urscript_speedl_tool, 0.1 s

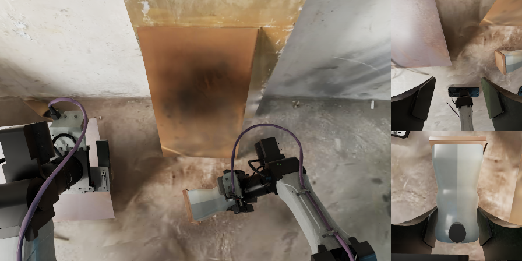R 44 836 94, -82 53 -21, -22 3 97, 62. L -263 607 123, 2 87 48, 100 -2 -2, 87. Camera 921, -5 94 34, 100 5 0

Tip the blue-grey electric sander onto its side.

speedl(in_tool([-0.103, -0.012, -0.021, 0.00, -0.12, 0.11]), a=5) # right
rq_move(194) # right
speedl(in_tool([0.000, 0.000, 0.000, 0.00, 0.00, 0.00]), a=5) # left
rq_move(0) # left
